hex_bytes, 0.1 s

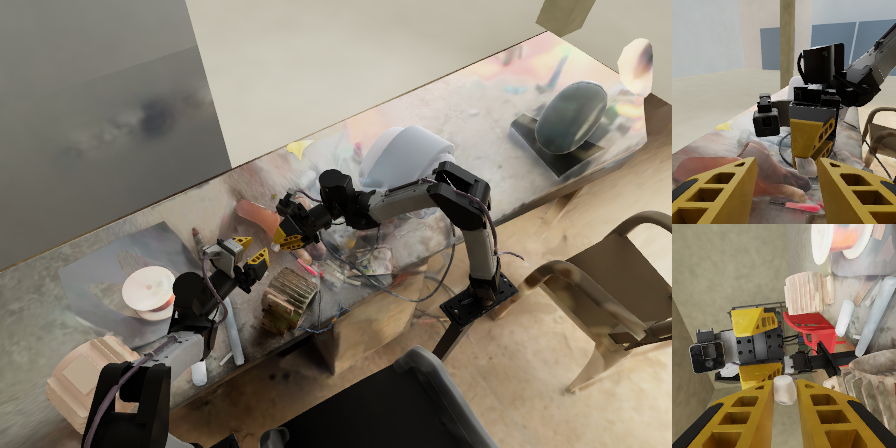R -120 829 522, -82 10 -57, 10 99 2, 15. L -168 798 487, 59 -4 81, 81 -2 -59, 41. Camera 1037, 1 82 57, 100 -2 0

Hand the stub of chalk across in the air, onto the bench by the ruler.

7FD8087FD7F9800811E517FA8037FF8097FA7FC8D1
